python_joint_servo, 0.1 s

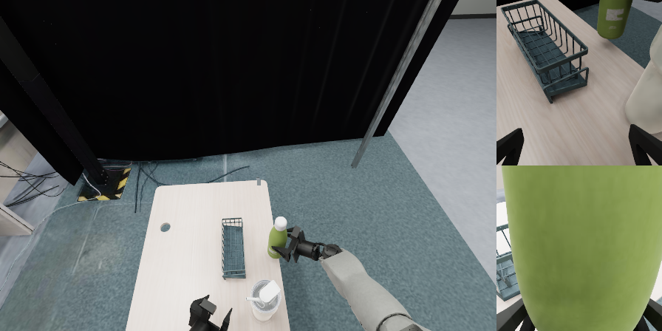R joints -16 -11 25 39 -5 26 45, 575 -62 149, 44 84 -32, 88 -47 -1, 71. L joints -23 26 -25 -83 13 -10 3, 352 158 137, 77 -42 -48, -47 -88 1, 88. Torso joints -92. Base. Camera 158 59 1069, 66 0 -75, 0 -100 0
right.servo_j([-0.274, -0.200, 0.433, 0.681, -0.089, 0.457, 0.788])
right.gripper.move(0.071)
left.servo_j([-0.402, 0.456, -0.438, -1.446, 0.232, -0.177, 0.056])
left.gripper.move(0.088)
torso.move(-0.092)
base.move(0.000, 0.000, 0.000)

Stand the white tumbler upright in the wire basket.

right.gripper.move(0.029)
left.servo_j([-0.425, 0.463, -0.453, -1.418, 0.211, -0.285, 0.070])
left.gripper.move(0.090)
